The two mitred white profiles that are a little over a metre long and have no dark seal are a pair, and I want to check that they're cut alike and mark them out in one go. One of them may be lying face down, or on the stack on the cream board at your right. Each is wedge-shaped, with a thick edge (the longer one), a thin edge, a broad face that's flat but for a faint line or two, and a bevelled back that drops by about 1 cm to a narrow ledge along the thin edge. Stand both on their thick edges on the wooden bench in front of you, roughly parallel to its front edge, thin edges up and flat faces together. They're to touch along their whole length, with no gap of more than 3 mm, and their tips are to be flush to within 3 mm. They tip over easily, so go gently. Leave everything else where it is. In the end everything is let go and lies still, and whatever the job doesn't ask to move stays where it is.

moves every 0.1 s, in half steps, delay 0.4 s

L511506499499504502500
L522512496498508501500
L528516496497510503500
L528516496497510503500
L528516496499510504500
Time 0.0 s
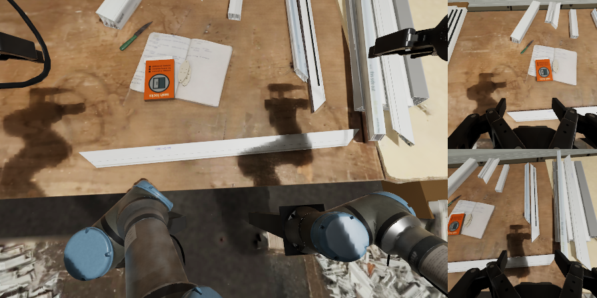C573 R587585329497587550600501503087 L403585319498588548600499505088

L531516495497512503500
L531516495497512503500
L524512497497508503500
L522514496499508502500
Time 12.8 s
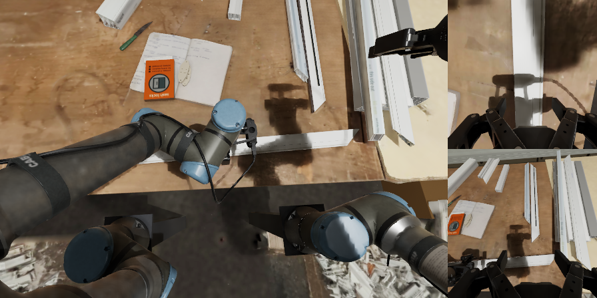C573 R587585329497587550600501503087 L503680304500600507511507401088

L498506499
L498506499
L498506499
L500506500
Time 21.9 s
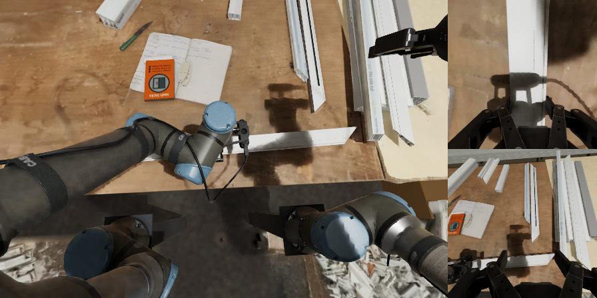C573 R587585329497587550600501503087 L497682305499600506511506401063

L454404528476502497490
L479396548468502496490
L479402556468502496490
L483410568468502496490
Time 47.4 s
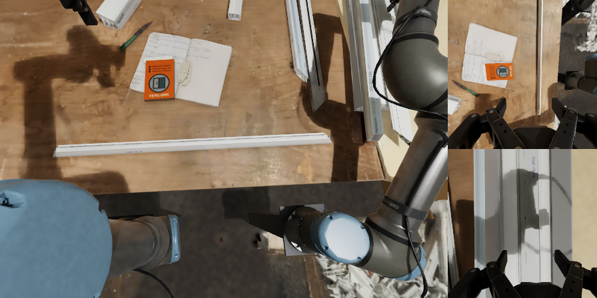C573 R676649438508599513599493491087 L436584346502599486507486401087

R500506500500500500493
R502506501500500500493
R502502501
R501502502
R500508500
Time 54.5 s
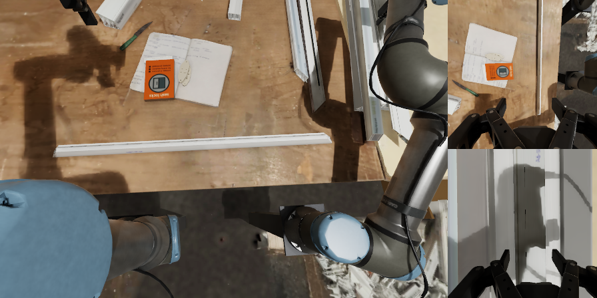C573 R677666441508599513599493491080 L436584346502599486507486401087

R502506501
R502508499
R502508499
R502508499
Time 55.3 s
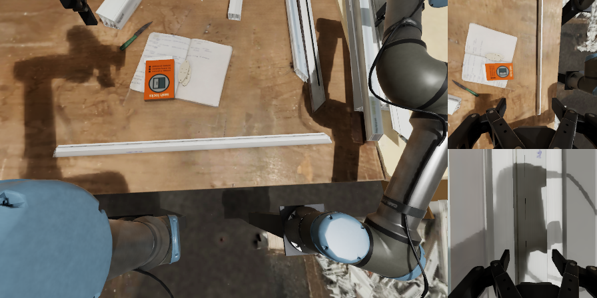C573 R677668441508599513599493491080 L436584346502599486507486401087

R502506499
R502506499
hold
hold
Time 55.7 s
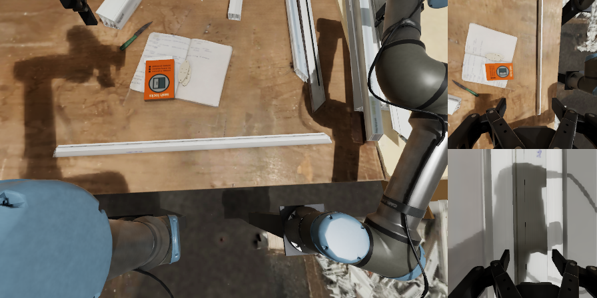C573 R678669441508599513599493491080 L436584346502599486507486401087

R502502501
hold
R502504501
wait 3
R500504500
hold
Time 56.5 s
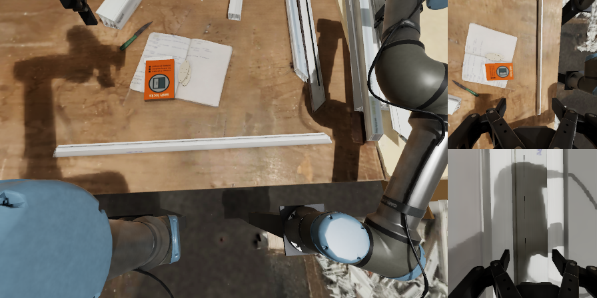C573 R678670441508599513599493491080 L436584346502599486507486401087

hold
R500502500
hold
R500504500
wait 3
R500502500
hold
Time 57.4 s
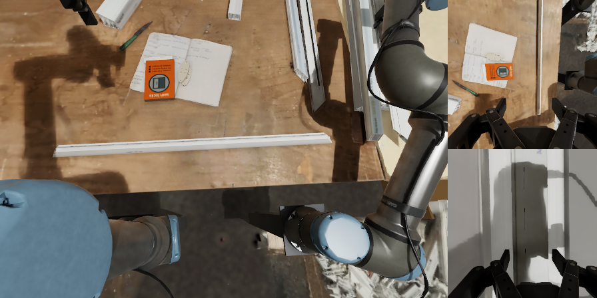C573 R678671441508599513599493491080 L436584346502599486507486401087

hold
R500502500
hold
hold
R500502500
hold
hold
R500502500
hold
R502502501
R502502501
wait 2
R500500500
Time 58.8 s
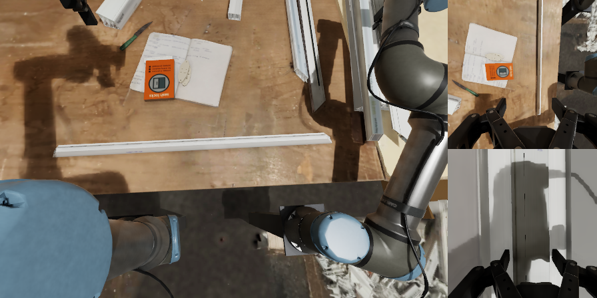C573 R678672441508599513599493491080 L436584346502599486507486401087

hold
R500502500
hold
hold
R499502502
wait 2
R500502500
hold
R500500500
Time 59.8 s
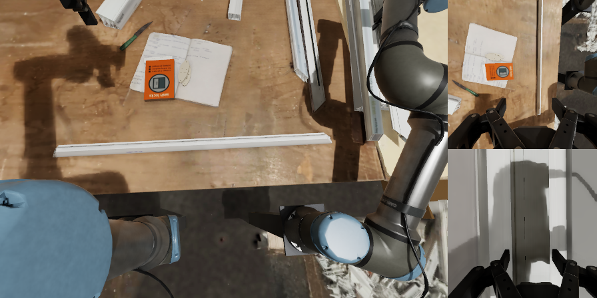C573 R678673441508599513599493491080 L436584346502599486507486401087

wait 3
R500498500
R500494500
R500494500500500500491
R498492499500500500491
R498494499500500500483
R501496498500500500490
R501496498500500500460
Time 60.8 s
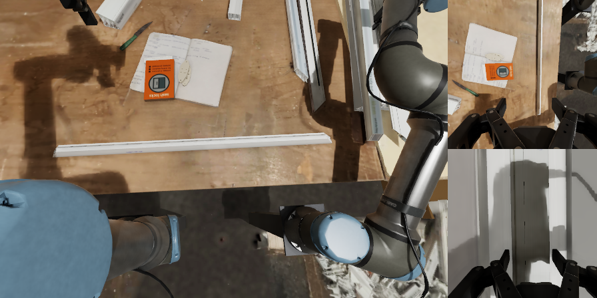C573 R678672442508599513599493491080 L436584346502599486507486401087

R501500498500500500460
R501500498500500500460
R501500498500500500460
hold
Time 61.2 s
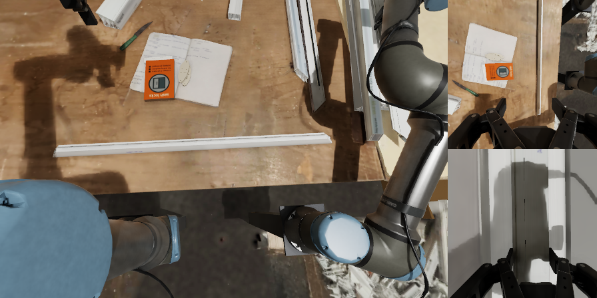C573 R678671442508599513599493491064 L436584346502599486507486401087

hold
hold
hold
hold
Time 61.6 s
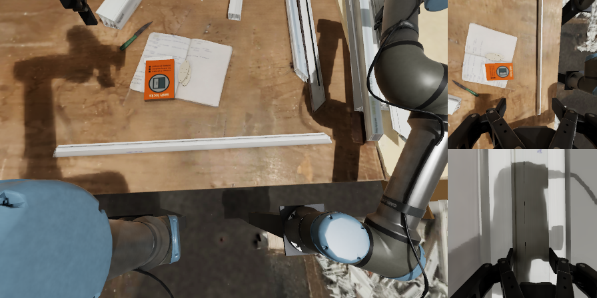C573 R678671442508599513599493491064 L436584346502599486507486401087

R501488498
R501476496
R500446485
R501424477
R497392461
R498384453
R486378443
R477380445
R455390442501512498490
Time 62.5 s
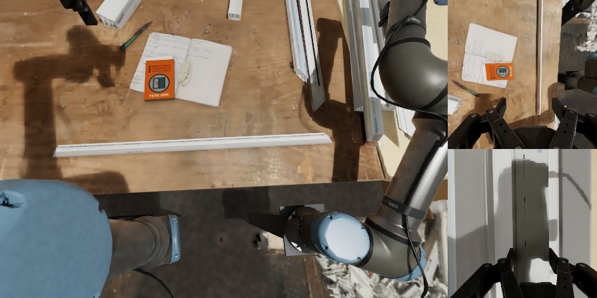C573 R678663439508599513599494491064 L436584346502599486507486401087

R437396445502522499490
R419410444502534499490
R412416446502536499490
R430442464500530500490
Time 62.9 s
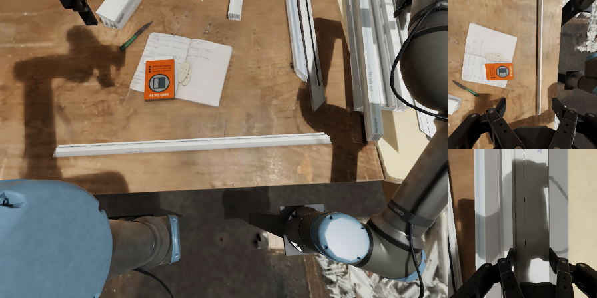C573 R675644429508599512599493491064 L436584346502599486507486401087

R453460477500518500490
R472478489502510501490
R471476487502510499490
R472476489502510499490
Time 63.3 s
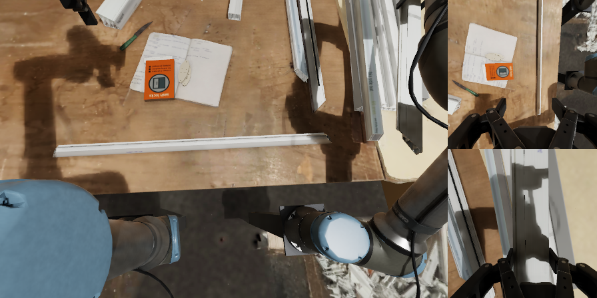C573 R661630419510599511596493472064 L436584346502599486507486401087

R471476487502510499490
R471478487502510501490
R474480488502510501490
R476480490502510499490
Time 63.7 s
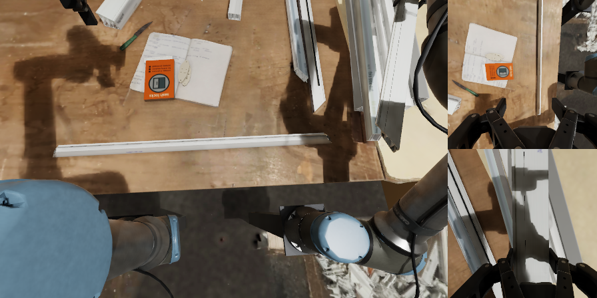C573 R655626416511599510593493463064 L436584346502599486507486401087

R472480489501510498490
R470478489501510498490
R470478489500510500490
R471480487502510501490
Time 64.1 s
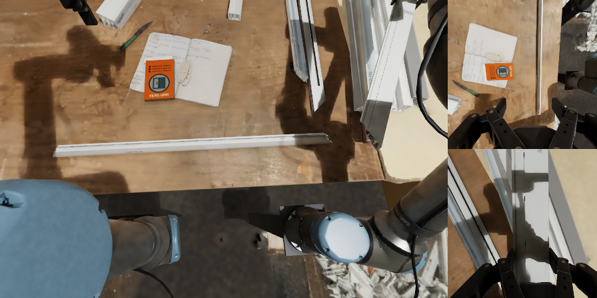C573 R650624413512599509590493457064 L436584346502599486507486401087

R468482488502510501490
R468482488502510499490
R473480492502508499490
R478482491502508499490
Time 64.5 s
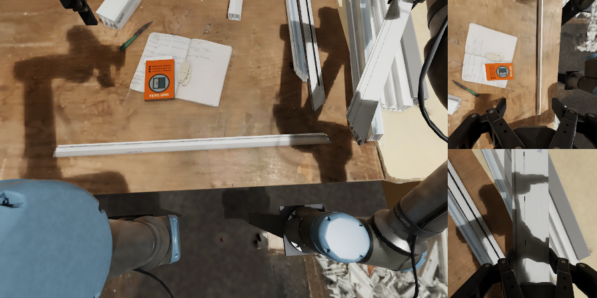C573 R645622411513599508587493452064 L436584346502599486507486401087

R480484492502506501490
R478486491502508501490
R480486492502506501490
R481486494500506500490
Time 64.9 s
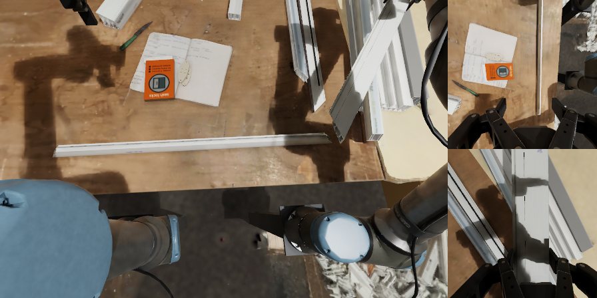C573 R641620410513599508584493447064 L436584346502599486507486401087

R483488495
R485488495501504498490
R487490494502504499490
R489488496
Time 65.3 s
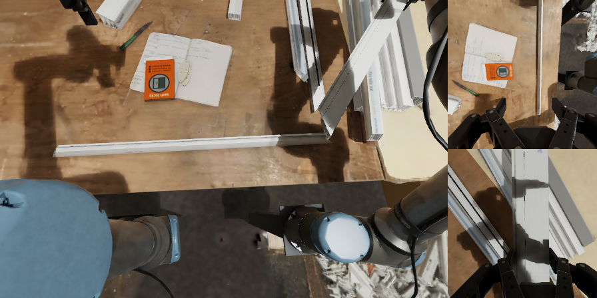C573 R637619408513599507582493444064 L436584346502599486507486401087

R489488496502504501490
R488490498
R490490497
R492488498502502501490
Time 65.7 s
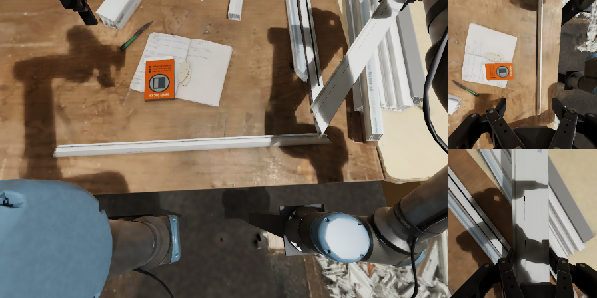C573 R635619407514599506581492442064 L436584346502599486507486401087

R492488498
R490490497502504501490
R492490498
R493490496
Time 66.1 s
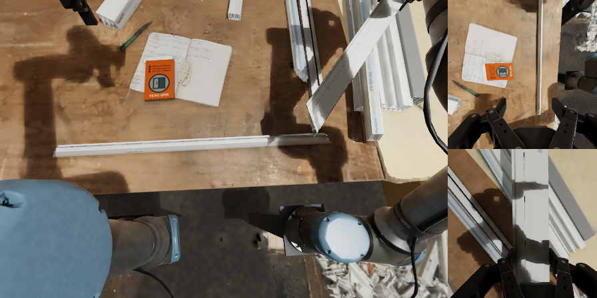C573 R634618407514599506580493440064 L436584346502599486507486401087

R494490498
R492490498501502498490
R492490500
R492490498
